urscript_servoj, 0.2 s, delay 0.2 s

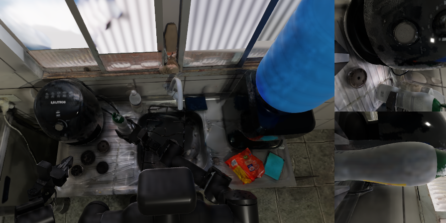R joints -19 -4 57 -75 -17 -9 2, 436 217 99, 58 81 0, 81 -58 -1, 62. L joints 53 20 55 -139 27 37 -48, 262 433 158, 77 -31 -56, -38 -93 0, 0. Camera 69 -4 1211, 36 -1 -93, -5 -100 0
servoj([-0.3269, -0.0657, 0.9957, -1.3060, -0.3039, -0.1510, 0.0310]) # right
rq_move(107) # right
servoj([0.9200, 0.3453, 0.9577, -2.4256, 0.4714, 0.6529, -0.8360]) # left
rq_move(255) # left

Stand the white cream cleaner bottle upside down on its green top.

servoj([-0.3698, -0.0744, 1.0423, -1.2783, -0.3405, -0.1712, 0.0139]) # right
rq_move(239) # right
servoj([0.9427, 0.3608, 0.9575, -2.4215, 0.4954, 0.6386, -0.8122]) # left
